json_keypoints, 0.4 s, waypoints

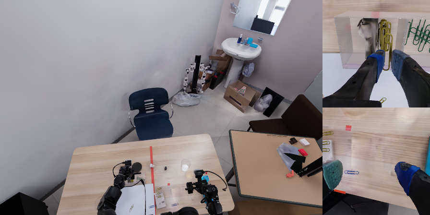R 229 -247 187, 45 29 -84, 13 -96 -26, 59. L 351 159 77, 14 0 -99, 1 -100 0, 8. Camera -83 -59 1281, 67 -4 -74, -9 -100 -3
{"right": {"points": [174.9, -281.7, 287.7, 224.0, -208.5, 197.1, 234.5, -284.5, 176.3]}, "left": {"points": [333.5, 158.9, 195.9, 351.1, 144.9, 77.2, 350.7, 172.7, 77.1]}}

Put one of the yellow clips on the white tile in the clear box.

{"right": {"points": [174.9, -281.7, 287.7, 224.0, -208.3, 197.2, 234.5, -284.6, 176.2]}, "left": {"points": [334.6, 159.9, 181.4, 351.8, 148.4, 62.7, 351.6, 170.9, 62.6]}}
